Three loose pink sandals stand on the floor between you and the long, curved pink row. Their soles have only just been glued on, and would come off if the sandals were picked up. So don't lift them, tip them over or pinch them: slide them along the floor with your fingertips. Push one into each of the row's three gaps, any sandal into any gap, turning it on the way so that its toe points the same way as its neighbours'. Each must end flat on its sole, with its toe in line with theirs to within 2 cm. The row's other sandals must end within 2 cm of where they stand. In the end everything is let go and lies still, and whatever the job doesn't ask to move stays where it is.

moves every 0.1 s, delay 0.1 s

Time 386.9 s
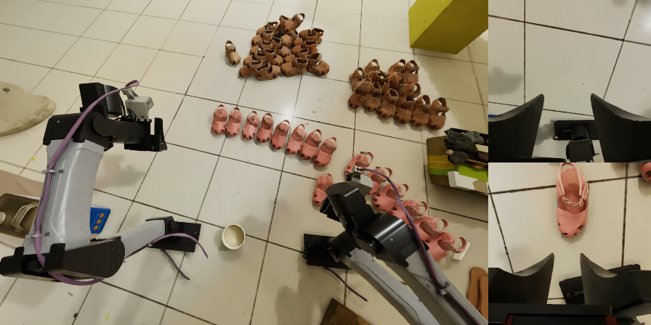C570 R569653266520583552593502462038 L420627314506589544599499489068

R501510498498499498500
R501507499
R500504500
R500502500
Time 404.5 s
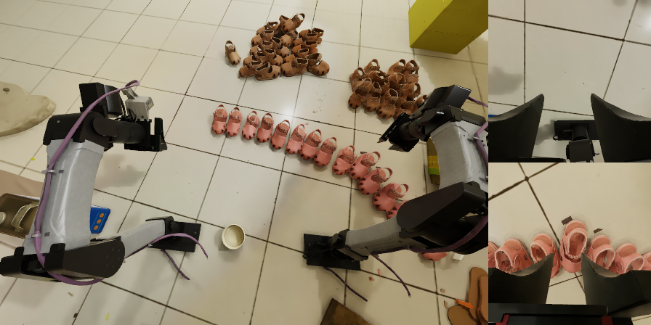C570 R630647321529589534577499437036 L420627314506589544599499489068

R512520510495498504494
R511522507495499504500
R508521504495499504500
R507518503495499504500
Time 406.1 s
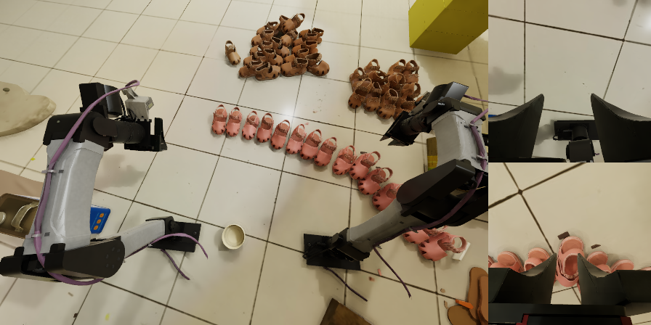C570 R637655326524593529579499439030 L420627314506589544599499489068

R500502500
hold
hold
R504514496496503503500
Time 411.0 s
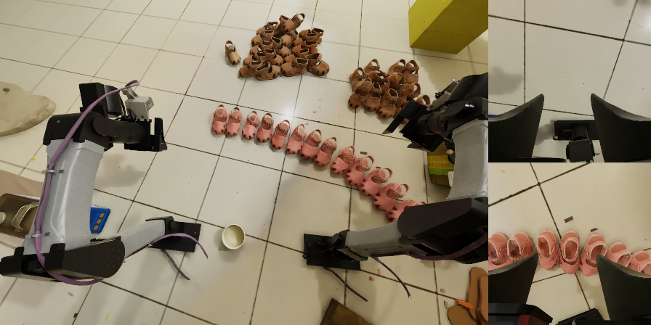C570 R629631319530585543580501440086 L420627314506589544599499489068

R505511502497502499500
R504511502497502500500
R505509503
R504509503
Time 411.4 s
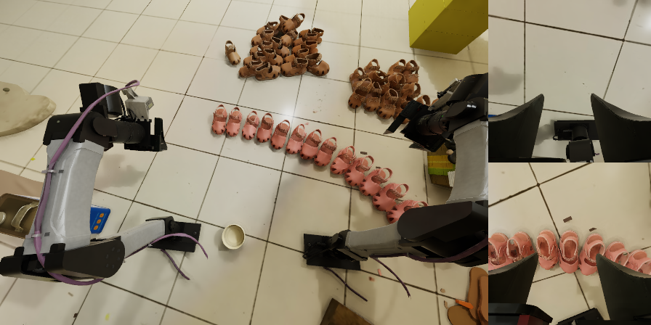C570 R629632318531586542580500440086 L420627314506589544599499489068

R503508504
R502505503
R502501503
R501498502
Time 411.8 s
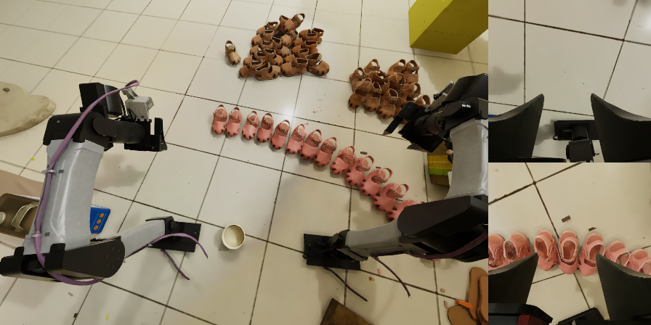C570 R630634318531587539579499439086 L420627314506589544599499489068

R501498502
R501498502
R501498502
R501497501
R501497501
R501497501
R501497501
R500498501
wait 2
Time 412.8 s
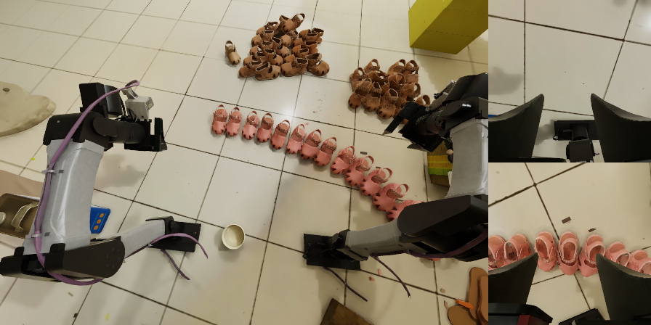C570 R630634319531586539579499439086 L420627314506589544599499489068

hold
hold
hold
hold
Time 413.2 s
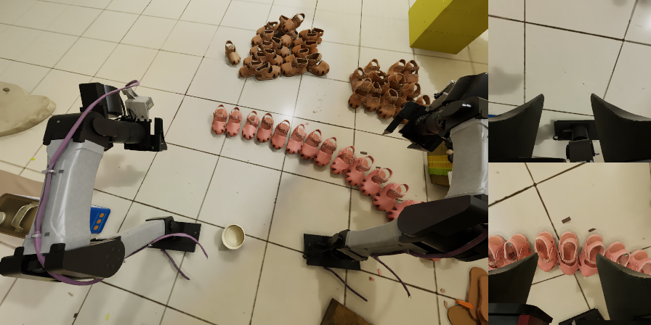C570 R630634319531586539579499439086 L420627314506589544599499489068

hold
hold
hold
hold
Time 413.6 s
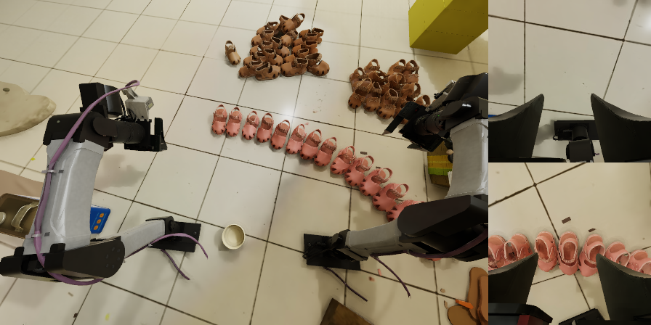C570 R630634319531586539579499439086 L420627314506589544599499489068

hold
hold
hold
hold
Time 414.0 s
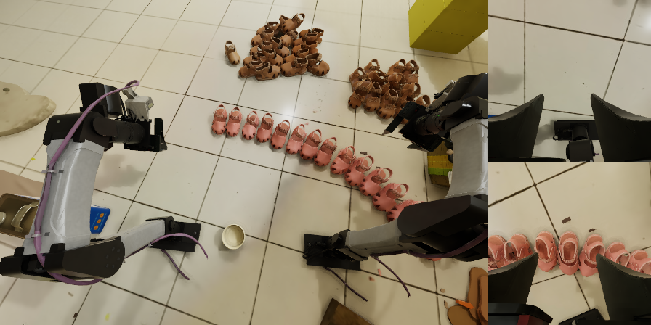C570 R630634319531586539579499439086 L420627314506589544599499489068

done
